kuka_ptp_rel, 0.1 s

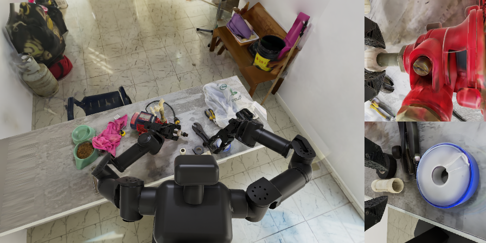R joints -78 -58 92 -105 153 -10 -64, 374 -122 52, -25 52 -82, -90 -43 0, 43. L joints -34 43 -44 -120 154 -32 68, 478 76 59, 33 -45 -83, 85 -23 47, 38. Camera -148 25 1228, 52 3 -85, 3 -100 -1

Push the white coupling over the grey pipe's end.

R: PTP_REL {A1 0.01, A2 -0.02, A3 0.00, A4 0.10, A5 0.04, A6 0.22, A7 -0.04}
R: GRIP(44.4)
L: GRIP(0.0)
